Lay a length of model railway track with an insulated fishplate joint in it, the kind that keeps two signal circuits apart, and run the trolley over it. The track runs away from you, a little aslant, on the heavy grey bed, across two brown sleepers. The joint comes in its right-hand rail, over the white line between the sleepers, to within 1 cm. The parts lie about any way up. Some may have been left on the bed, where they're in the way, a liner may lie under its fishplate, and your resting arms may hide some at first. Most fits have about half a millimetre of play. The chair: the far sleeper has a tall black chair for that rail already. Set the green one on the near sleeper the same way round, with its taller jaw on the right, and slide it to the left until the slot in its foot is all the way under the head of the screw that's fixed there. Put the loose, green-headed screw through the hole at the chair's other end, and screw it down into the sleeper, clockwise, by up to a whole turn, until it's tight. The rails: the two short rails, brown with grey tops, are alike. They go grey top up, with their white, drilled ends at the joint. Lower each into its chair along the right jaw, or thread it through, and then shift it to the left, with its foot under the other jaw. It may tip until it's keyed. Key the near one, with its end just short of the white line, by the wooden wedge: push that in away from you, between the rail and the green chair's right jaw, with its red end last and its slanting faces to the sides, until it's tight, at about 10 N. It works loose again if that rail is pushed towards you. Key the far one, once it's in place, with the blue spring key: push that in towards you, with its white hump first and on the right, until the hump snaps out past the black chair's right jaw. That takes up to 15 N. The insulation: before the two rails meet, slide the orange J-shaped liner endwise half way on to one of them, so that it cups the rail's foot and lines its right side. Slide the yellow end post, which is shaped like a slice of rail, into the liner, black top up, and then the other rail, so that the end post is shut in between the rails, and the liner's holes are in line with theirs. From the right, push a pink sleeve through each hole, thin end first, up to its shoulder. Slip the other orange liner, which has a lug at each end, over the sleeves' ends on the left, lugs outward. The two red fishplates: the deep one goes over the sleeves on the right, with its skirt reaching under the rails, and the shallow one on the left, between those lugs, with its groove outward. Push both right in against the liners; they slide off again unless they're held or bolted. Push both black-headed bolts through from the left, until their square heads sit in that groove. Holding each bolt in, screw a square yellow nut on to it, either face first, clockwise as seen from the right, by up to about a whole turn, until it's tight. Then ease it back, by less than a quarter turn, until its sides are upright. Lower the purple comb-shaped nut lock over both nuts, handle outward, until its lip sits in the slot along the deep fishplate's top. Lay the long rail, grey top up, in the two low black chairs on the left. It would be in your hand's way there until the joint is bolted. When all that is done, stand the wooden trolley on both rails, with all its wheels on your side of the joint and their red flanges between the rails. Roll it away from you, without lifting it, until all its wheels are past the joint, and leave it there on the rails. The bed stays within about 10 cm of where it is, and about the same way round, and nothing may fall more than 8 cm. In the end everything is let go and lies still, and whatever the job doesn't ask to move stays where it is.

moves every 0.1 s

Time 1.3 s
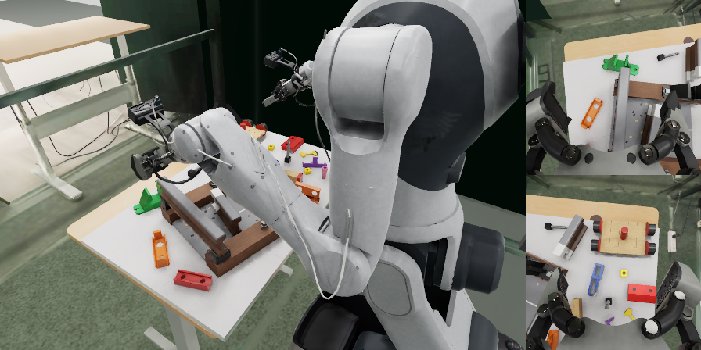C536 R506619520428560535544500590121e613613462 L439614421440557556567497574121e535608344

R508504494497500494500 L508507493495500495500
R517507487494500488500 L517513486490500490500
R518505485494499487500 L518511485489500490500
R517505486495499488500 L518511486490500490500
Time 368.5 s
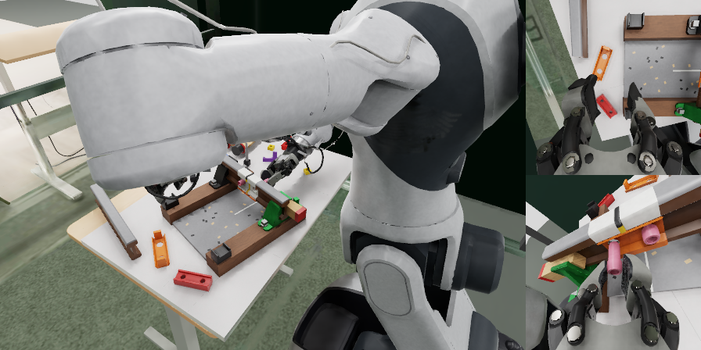C536 R503652444438526426443549565019e568564515 L447623401466586538574500567037e479527310

R497499497
R496499497
R496499496
R496499496
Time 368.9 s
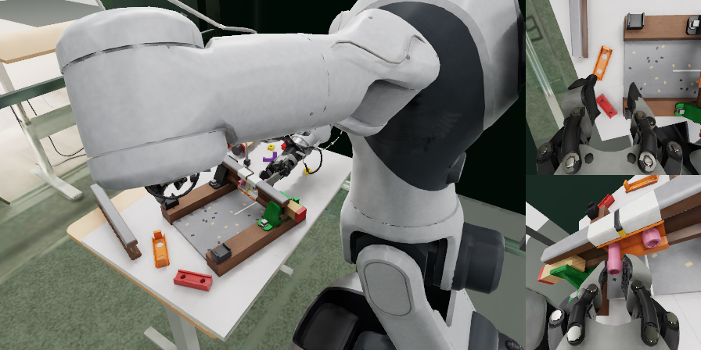C536 R502651443439527426442549565019e567564514 L447623401466586538574500567037e479527310

R497500497
R498500499
hold
hold
R497500498
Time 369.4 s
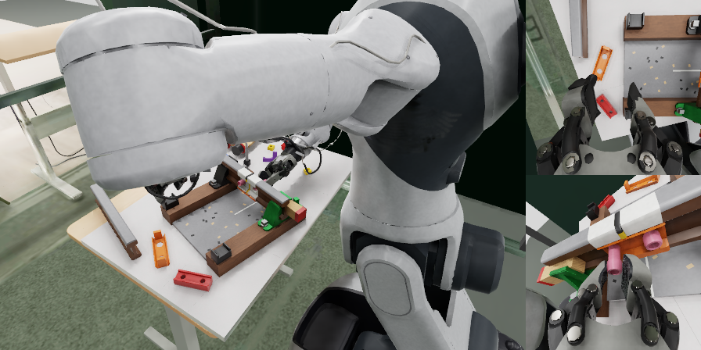C536 R502651442439526426442549565019e567564514 L447623401466586538574500567037e479527310

R495500496
R494499495501500500490
R495499496
R497500498
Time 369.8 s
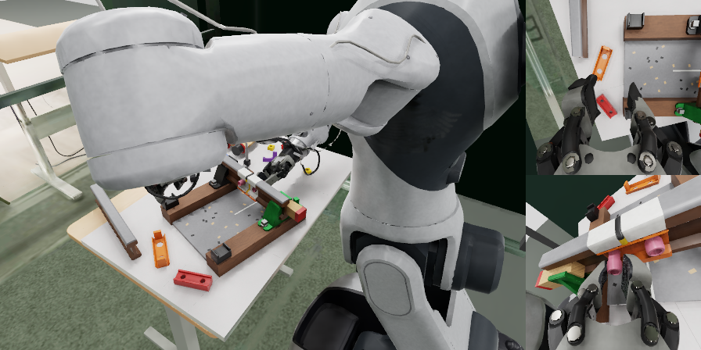C536 R500651441439527426442549565019e566565513 L447623401466586538574500567037e479527310

hold
hold
hold
R499499500500500500514
R499499500500500500512
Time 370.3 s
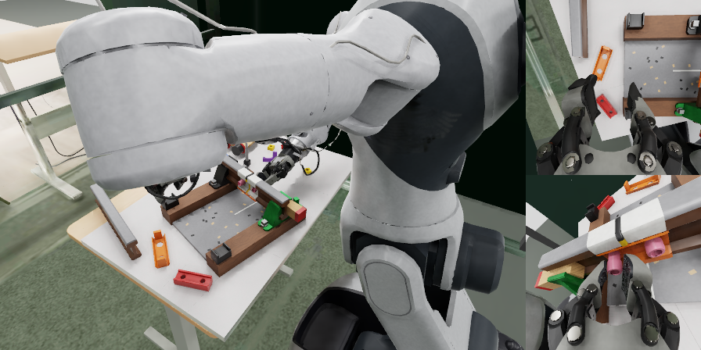C536 R500651441439527426442549565024e566565513 L447623401466586538574500567037e479527310

R500500500500500500509
hold
hold
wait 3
R504499504
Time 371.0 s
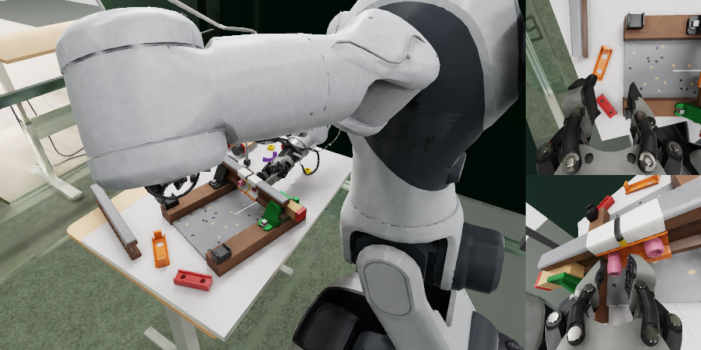C536 R500651441439527426442549565029e566565513 L447623401466586538574500567037e479527310

R508499507
R508500508
R507501507
R506500506
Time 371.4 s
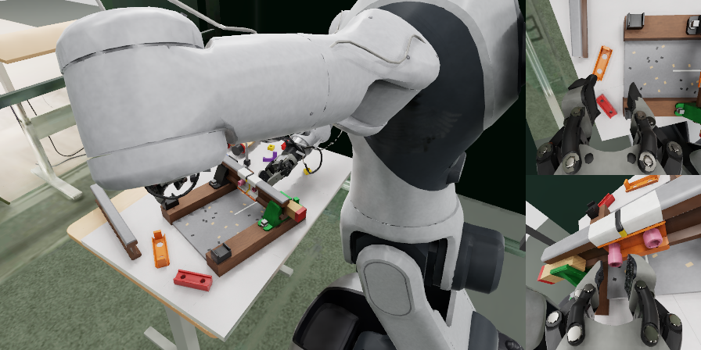C536 R503651443439527426442549565029e568564514 L447623401466586538574500567037e479527310

R506500506
R506500506
R505500505
R503500503500500500471
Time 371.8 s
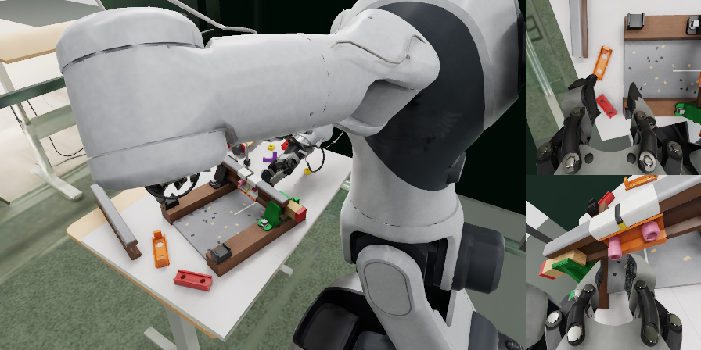C536 R504651445439527426442549565023e569564515 L447623401466586538574500567037e479527310

R501500500500500500471
R501500499500500500484
R501501499
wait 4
R498500496
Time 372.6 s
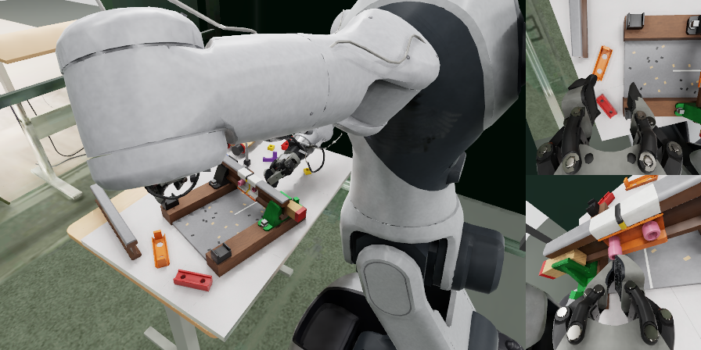C536 R504652445439527426442549566000e569564515 L447623401466586538574500567037e479527310

R495500494
R495500495
R495500496
R495500496
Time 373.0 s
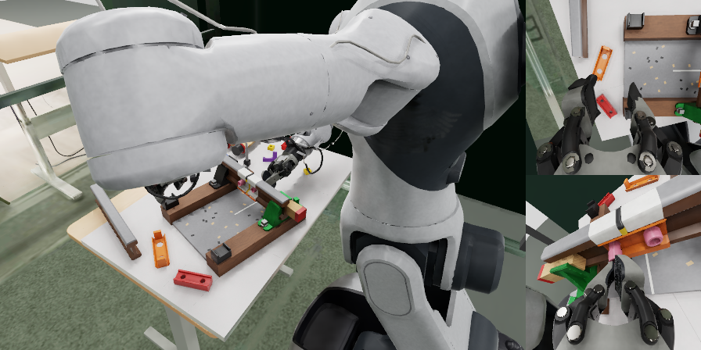C536 R503652443439527426442549565000e567564514 L447623401466586538574500567037e479527310

R496500496
R496500496
R495500495
R496500496
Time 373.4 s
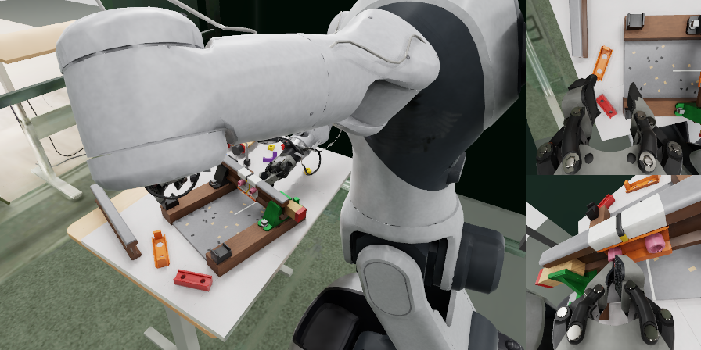C536 R501652441439527426442549565000e566565513 L447623401466586538574500567037e479527310

R498500498
hold
hold
hold
hold
hold
R499500499
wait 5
R499499499
R498499499
R498499499
R499499499
hold
R499499499
R499499499
R499499499
R499499499
R499499499
R499499499
R499499499
R499499499
R499499499
R499499499
R506497507
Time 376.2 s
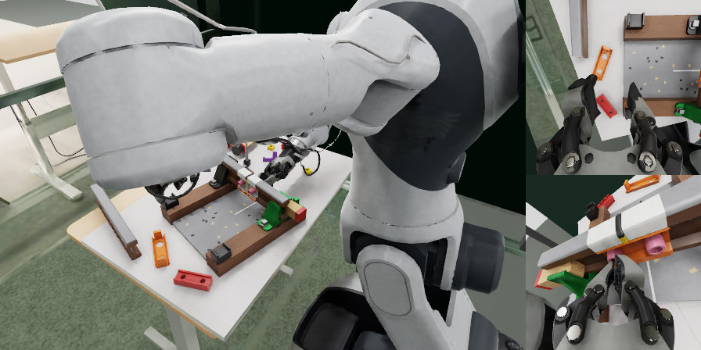C536 R501652441439527426442549565000e567564514 L447623401466586538574500567037e479527310

R513495514
R514497523500506496540
R511500527499511493540
R508501525499514491540
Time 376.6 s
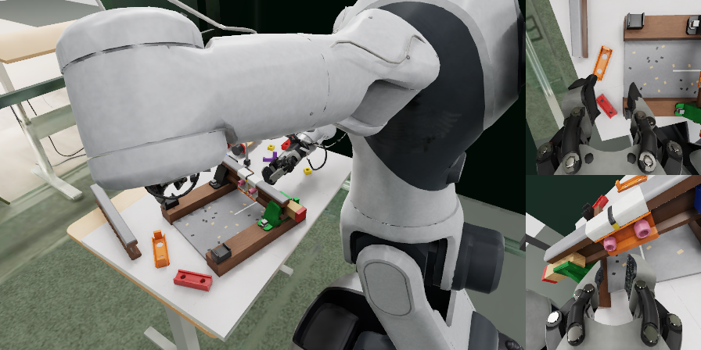C536 R505651448433531432453553570035e572562517 L447623401466586538574500567037e479527310

R506503525499516489540
R507501523498516489527
R507502524498516490513
R506502523498516490500
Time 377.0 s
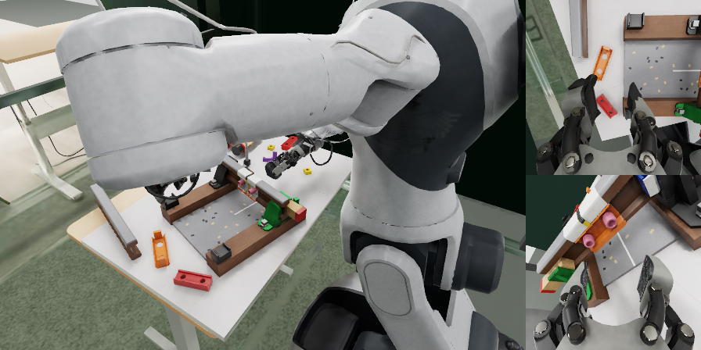C536 R507652457425540448479561577068e579558521 L447623401466586538574500567037e479527310

R506502523499516489500
R506501522499516489500
R505501522498516490500
R505501522498516490500
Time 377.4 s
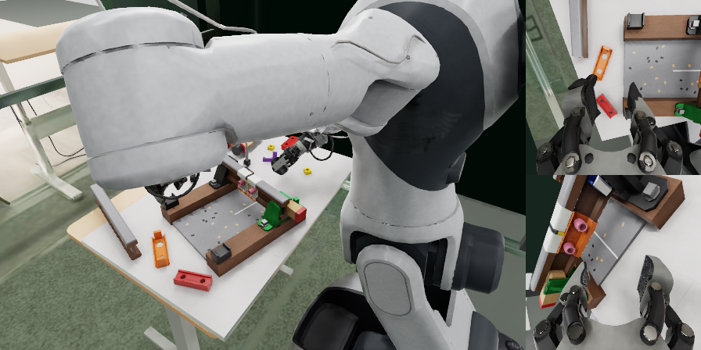C536 R509654466422553466509563577068e584556523 L447623401466586538574500567037e479527310

R505501523498516490500
R504500522498516491500e518496505
R504500522498516490500e517497504
R505500522498516490500
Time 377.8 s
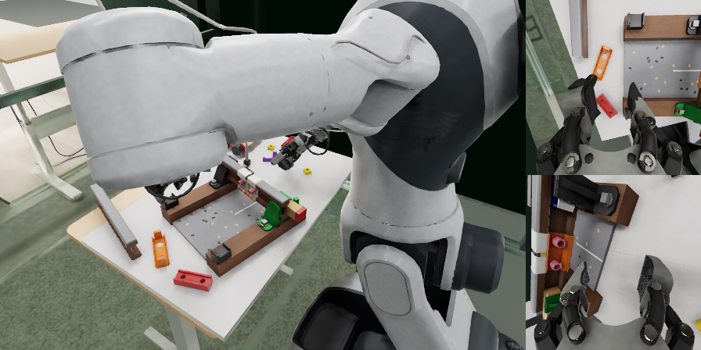C536 R511655475425564482536561570068e590554525 L447623401466586538574500567037e479527310

R504500522498516491500
R503500522498517491500
R503500522499516490500
R503499522499516490500
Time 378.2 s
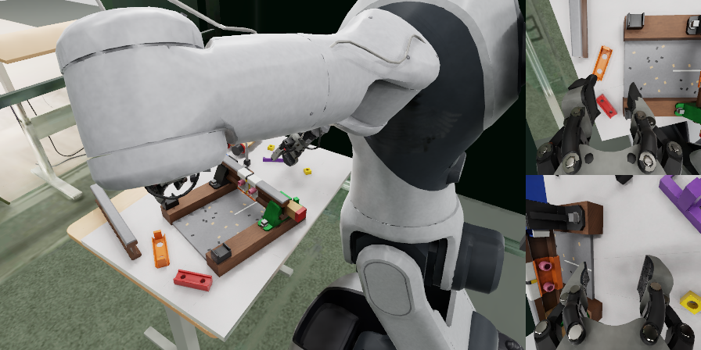C536 R513657483435576498561555557068e592553526 L447623401466586538574500567037e479527310

R502499522499516491500
R503500522499516491500
R503500522499516491500
R502500523499516491500
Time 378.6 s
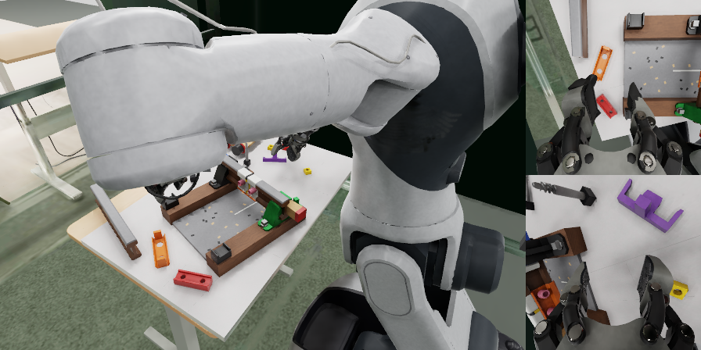C536 R515658492448585510581545538068e592553526 L447623401466586538574500567037e479527310

R503500523499516491500
R502500522499516491500
R502501522499516491500
R502501522499516491500
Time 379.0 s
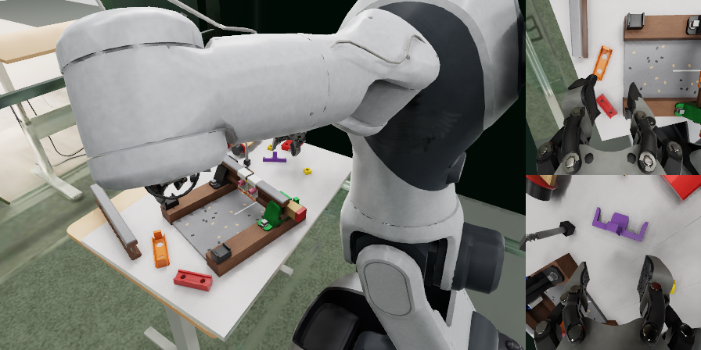C536 R517659501465592518593532516068e590552525 L447623401466586538574500567037e479527310

R504502522499516490500
R503502522499515490500
R503502522500515490500
R503502523500516490500
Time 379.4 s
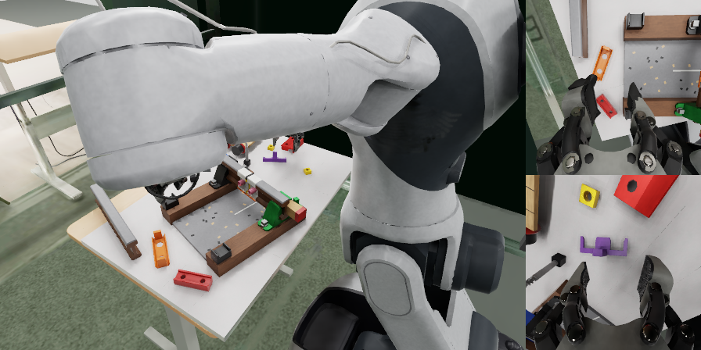C536 R520660509485597522598517493068e586553524 L447623401466586538574500567037e479527310

R503503522499516490500
R503503523499516490500
R504502523500516490500
R503502521500514491500
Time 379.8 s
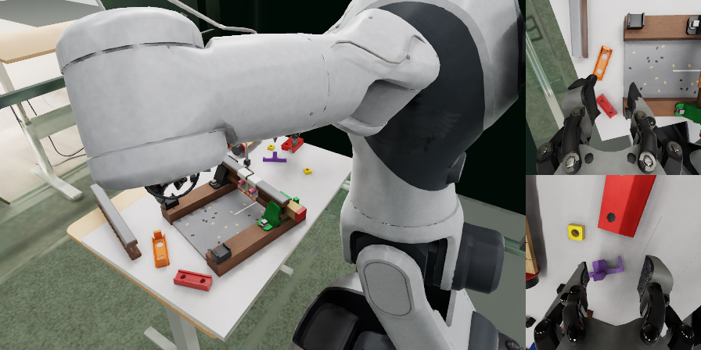C536 R521661517505598520595501469068e580553523 L447623401466586538574500567037e479527310

R502502517500512492500
R502502515500510494500
R501501509500505497500
R503501508501504497500
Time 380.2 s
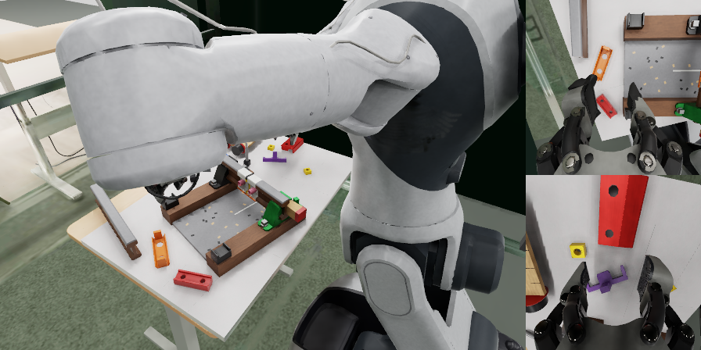C536 R522662522515597518591494458068e576554521 L447623401466586538574500567037e479527310

R503501508500505496500
R503501510500506496500
R503501510501506496500
R503502509500505496500e489497496
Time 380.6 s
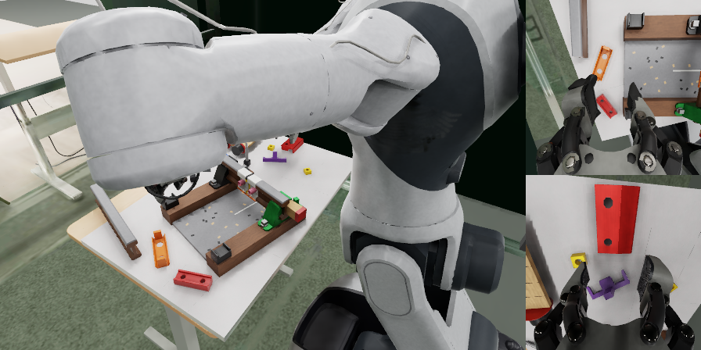C536 R523662524522596515586488451068e573555520 L447623401466586538574500567037e479527310

R502502508500505497500e489496496
R501499508502502498500
R500498505
R501499503
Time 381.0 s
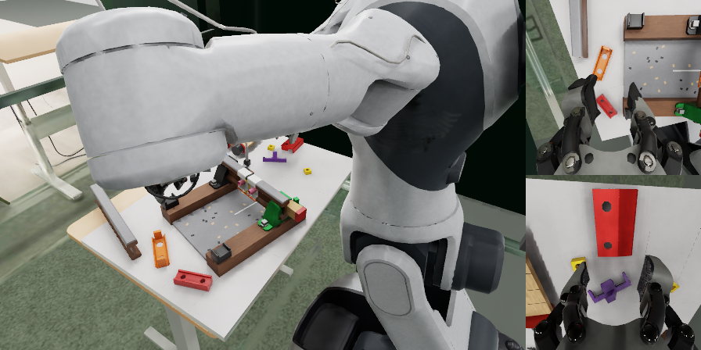C536 R523663525524596515585486449068e571554519 L447623401466586538574500567037e479527310

R501499504
R501499504
R501499503
R501499502
R501499502
R501499502
R501500502
R501500502
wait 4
R502507502
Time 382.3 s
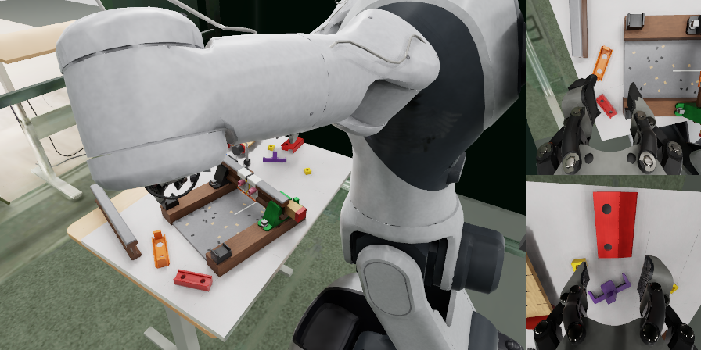C536 R523663526524596515585487449068e571554519 L447623401466586538574500567037e479527310

R503512503500501501500
R505514500
R505512500
R503508500
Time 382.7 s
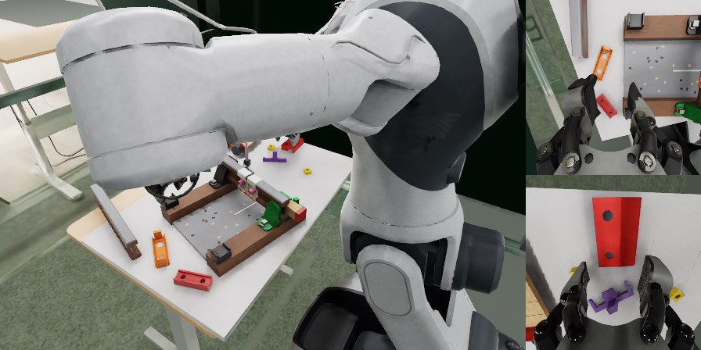C536 R524667527524596515584488448068e571556518 L447623401466586538574500567037e479527310

R502507499
R502507499
R503508499e496499498
R503509499e495499498
